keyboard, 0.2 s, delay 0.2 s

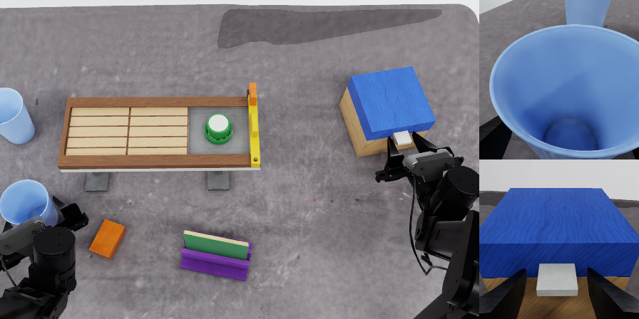R 362 840 454, -19 24 95, 98 0 20, 51. L -357 875 299, -49 38 78, 85 1 53, 87. Camera 928, 3 90 43, 100 -4 0

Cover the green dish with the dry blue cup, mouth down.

L> f1
